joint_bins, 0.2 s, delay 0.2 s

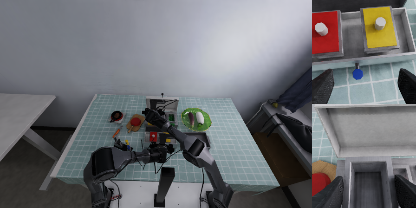R joints 49 129 -124 -41 61 62, 463 51 205, 74 -2 -67, -2 -100 1, 60. L joints -65 101 -62 45 44 -89, 262 -13 103, 59 -9 -80, -13 -99 2, 77. Camera -110 38 865, 70 0 -71, 2 -100 2

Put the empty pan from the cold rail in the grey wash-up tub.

126 118 134 130 130 124 137 130 134 120 128 130 128 199
